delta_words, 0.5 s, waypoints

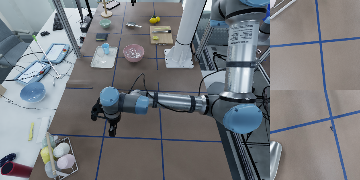R -22 839 1844, -2 100 0, 27 1 96, 87. L -116 785 312, -3 100 -1, 12 1 99, 88. Camera 1017, -1 82 58, 100 1 0

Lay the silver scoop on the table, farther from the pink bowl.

R right 38 down 90 near 228 cw 20 tipright 1
